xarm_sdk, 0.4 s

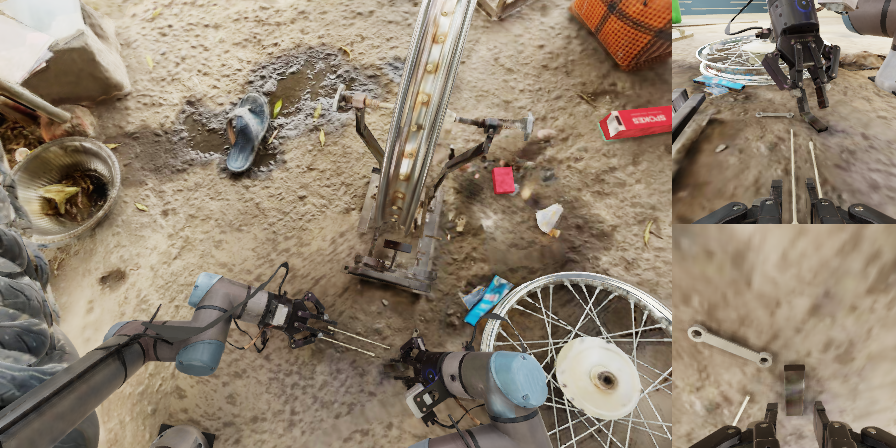R 280 -176 38, -14 51 -85, -97 -25 1, 31. L 346 -5 45, -12 -86 -50, -99 16 -2, 20. Camera 365 -77 851, 29 11 -95, 15 -99 -7
right.set_servo_cartesian([279.7, -176.4, 37.8, 179.5, 32.2, -75.6])
right.set_gripper_position(304)
left.set_servo_cartesian([346.1, -5.0, 44.5, -177.4, -60.1, -101.2])
left.set_gripper_position(196)

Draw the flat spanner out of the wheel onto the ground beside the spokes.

right.set_servo_cartesian([330.1, -252.6, 131.2, 180.8, 35.6, -101.2])
right.set_gripper_position(302)
left.set_servo_cartesian([447.8, 11.1, 118.1, -144.3, -49.4, -125.0])
left.set_gripper_position(193)
